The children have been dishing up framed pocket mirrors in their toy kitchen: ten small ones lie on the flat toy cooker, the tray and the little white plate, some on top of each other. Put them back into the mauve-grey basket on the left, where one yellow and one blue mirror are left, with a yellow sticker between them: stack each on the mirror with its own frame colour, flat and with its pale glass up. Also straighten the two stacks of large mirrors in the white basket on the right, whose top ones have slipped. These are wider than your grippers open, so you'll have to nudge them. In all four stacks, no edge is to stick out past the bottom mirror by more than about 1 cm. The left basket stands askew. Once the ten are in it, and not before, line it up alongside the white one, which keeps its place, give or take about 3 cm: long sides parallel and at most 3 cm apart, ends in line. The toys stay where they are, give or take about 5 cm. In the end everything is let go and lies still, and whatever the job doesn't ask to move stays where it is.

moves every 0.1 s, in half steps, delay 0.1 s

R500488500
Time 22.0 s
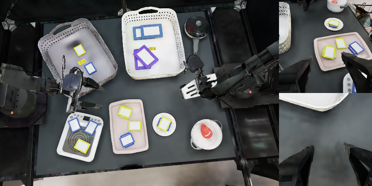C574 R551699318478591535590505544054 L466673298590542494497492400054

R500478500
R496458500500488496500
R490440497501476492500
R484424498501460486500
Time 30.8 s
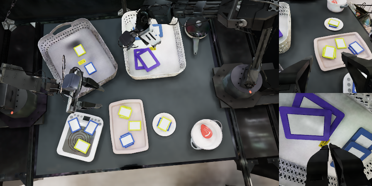C574 R508693364502600499444502583000 L466673298590542494497492400054

R504494454500574500500
R504496454502576500500
R504498454502574502500
R504498456502574502500
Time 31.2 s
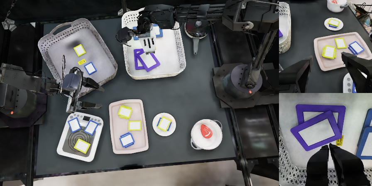C574 R509692357502600499491502600000 L466673298590542494497492400054

R504498456502574502500
R504500456500574500500
R502500456500574500500
R504500456500574500500
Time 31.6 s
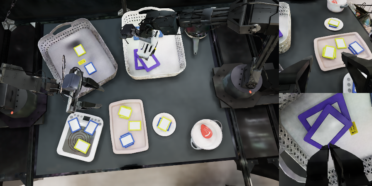C574 R511692350502600499539501592000 L466673298590542494497492400054

R504500456502574500500
R504500456502574500500
R506502456502574500500
R504502458502574502500
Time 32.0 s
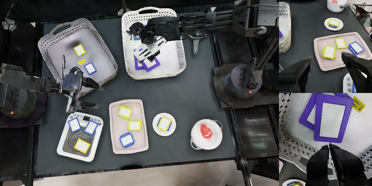C574 R512692344502600498579499561000 L466673298590542494497492400054

R503502464502568502500
R503504470502562500500
R502504478502548500500
R500506484502536500500
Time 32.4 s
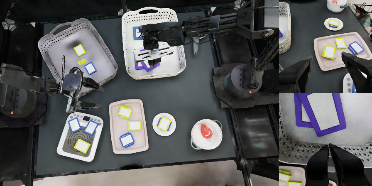C574 R514692338501600498598499522000 L466673298590542494497492400054

R499504492502518500500
R498504496502506498500
R498502498
R498504496
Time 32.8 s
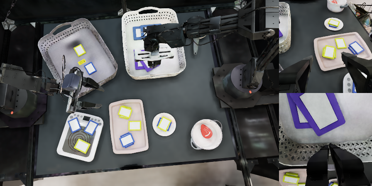C574 R514692337501600498600499510000 L466673298590542494497492400054

R498504498
R498504496
R498504498
R498504498
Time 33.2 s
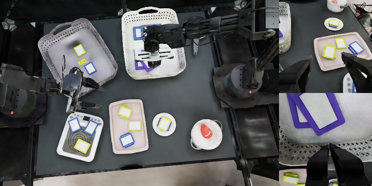C574 R514692337501600499600499510000 L466673298590542494497492400054

R498504500
hold
hold
hold
hold
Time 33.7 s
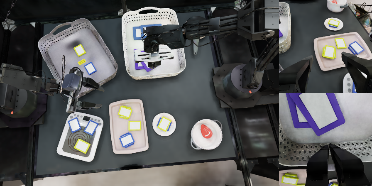C574 R514692337502600499599498510000 L466673298590542494497492400054

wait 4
R501510494
R503522488
R506538484
R510550483
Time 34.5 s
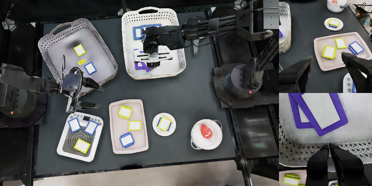C574 R513694336500600500600500510000 L466673298590542494497492400054

R511558487
R511558491498500498500
R513544493
R512528497
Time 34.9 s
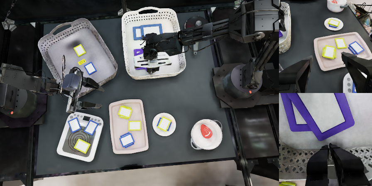C574 R513702335500600500600500510000 L466673298590542494497492400054

R508514499
R504508500
R496506504
R489504507
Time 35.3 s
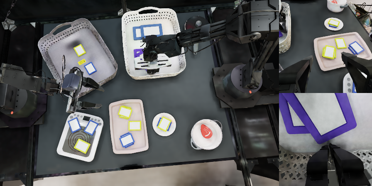C574 R513705335501600499599499510000 L466673298590542494497492400054

R483502510
R483500512
R487500513
R491500511
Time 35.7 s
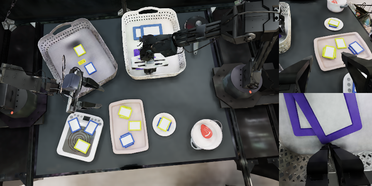C574 R510705335501600499599499510000 L466673298590542494497492400054

R497500506
R502500504
R504500504
R504500504
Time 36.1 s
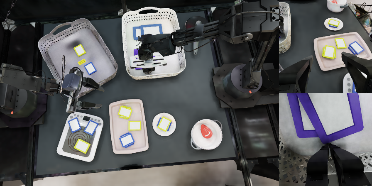C574 R509705336501600499600499510000 L466673298590542494497492400054

R504500504
R502500504
hold
hold
hold
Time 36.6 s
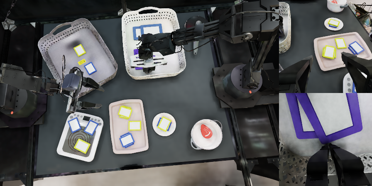C574 R509705336501600499600499510000 L466673298590542494497492400054

hold
R502494498500502500540
R505490494500502500540
R507476493500488500540
R505462490500474502523
R505446494500456502510
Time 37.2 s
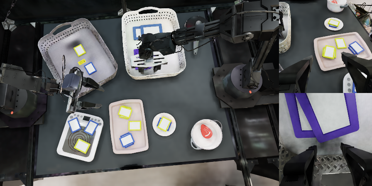C574 R510704336503600499599498514047 L466673298590542494497492400054

R504436498500442502500
R508442517500432504500
R515452534500428504500
R519466550502430504500
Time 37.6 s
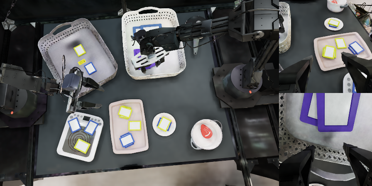C574 R512696337503600498586498551052 L466673298590542494497492400054

R525478557502430504500
R529486557502428502500
R533492555500428502500
R531494555500428502500
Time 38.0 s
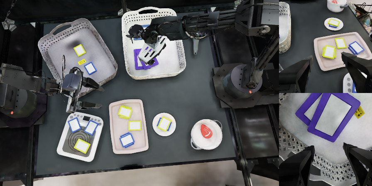C574 R516693347502600499554500584052 L466673298590542494497492400054

R529496553500428502500
R526496543500434502500
R521496534500440502500
R514498521500454502500
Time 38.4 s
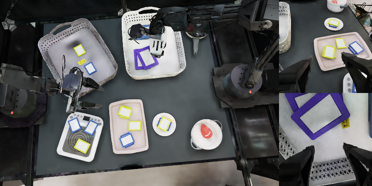C574 R520693356502600499510501599052 L466673298590542494497492400054

R511498511500464502500
R506498505500482502500
R504496500500494502500
R502496498
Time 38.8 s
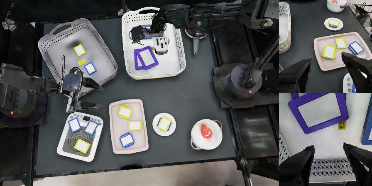C574 R522693359502600499491502600052 L466673298590542494497492400054

R502496496
R502496496
R502496496
R500498496
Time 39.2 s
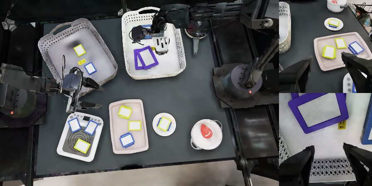C574 R522693359502600499490501600052 L466673298590542494497492400054

hold
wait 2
R506510503
R509522507
R511536509
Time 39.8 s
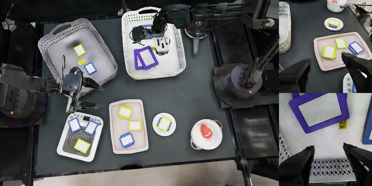C574 R522693359501600499490501600052 L466673298590542494497492400054

R513548511
R509556507
R506560503
R504546498
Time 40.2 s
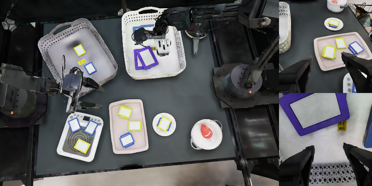C574 R524700360500600499491501600052 L466673298590542494497492400054

R504532498
R500520496
R497514494
R491512489
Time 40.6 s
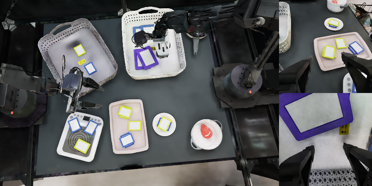C574 R524704360500600499490501600052 L466673298590542494497492400054

R483510484
R472508477
R464506474
R464504472
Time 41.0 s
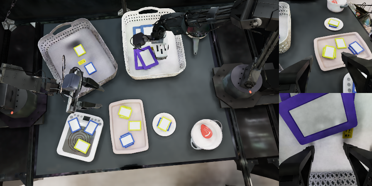C574 R522704358501600499491501600052 L466673298590542494497492400054

R463504472
R466504477
R472506479
R477504486
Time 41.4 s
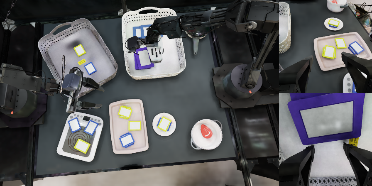C574 R517704354501600499491501600052 L466673298590542494497492400054

R481504488
R487506491
R491504493
R492504495
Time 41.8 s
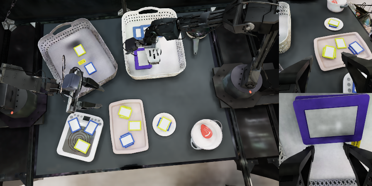C574 R515704353501600499491501600052 L466673298590542494497492400054

R492504497
R492504497
R492504497
R494504495
R496502498
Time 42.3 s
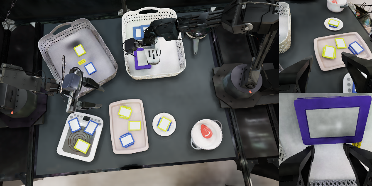C574 R514705353501600499491502600052 L466673298590542494497492400054

hold
hold
hold
R506486503502500500477
R510472505502502500477
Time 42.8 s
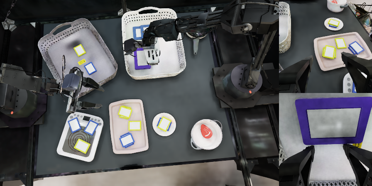C574 R514705352501600499491502600048 L466673298590542494497492400054

R513442515500502500487
R514418523
R527428573
R543448621
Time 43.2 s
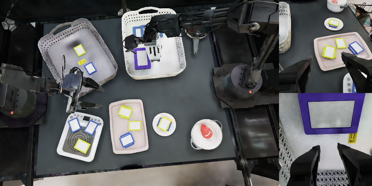C574 R516697354503600499490502599030 L466673298590542494497492400054

R552470648502506502500
R554480650502508504500
R546490625502506502500
R538498604
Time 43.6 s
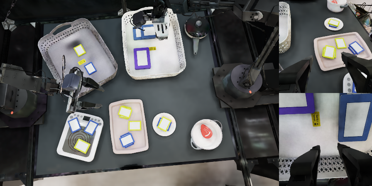C574 R524692377501600499492501600030 L466673298590542494497492400054

R527502569
R520502546
R512502525
R507500515
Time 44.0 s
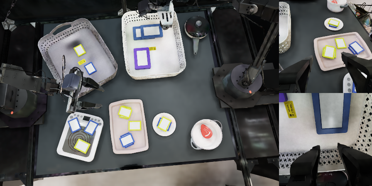C574 R528692388501600499493501600030 L466673298590542494497492400054

R505500509
R505500507
R505500507
R505500507
R505500507
R504500504
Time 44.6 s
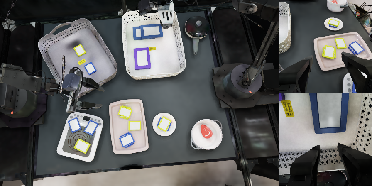C574 R528693389501600499493501600030 L466673298590542494497492400054

hold
hold
hold
R502510504
R507520509
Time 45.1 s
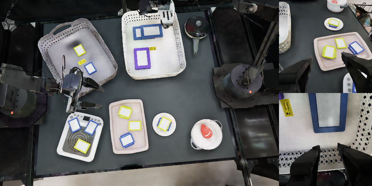C574 R529693390501600499493501600030 L466673298590542494497492400054

R511536513500496500500
R515550511498494500500
R514556503498494498500
R510558499498496498500
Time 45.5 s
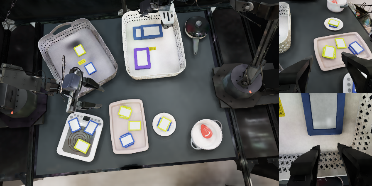C574 R529698393500600500490500600030 L466673298590542494497492400054

R507542495498496498500
R509528495
R505514494
R499510494
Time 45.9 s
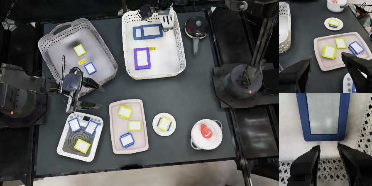C574 R529704393500600499488501599030 L466673298590542494497492400054

R490506495
R482502496
R472500497
R464498495
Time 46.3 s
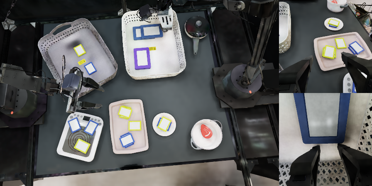C574 R528705393501600499489502599030 L466673298590542494497492400054

R460498494
R460500494
R466500495
R471498493
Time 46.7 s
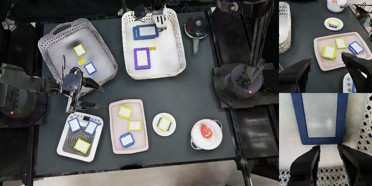C574 R523705394501600498488502599030 L466673298590542494497492400054

R476498494
R482498494
R488498495
R493498493
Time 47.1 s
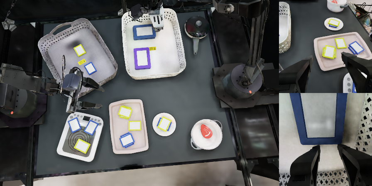C574 R520705394501600498488502599030 L466673298590542494497492400054

R493498493
R493496491
R493496491
R495498493
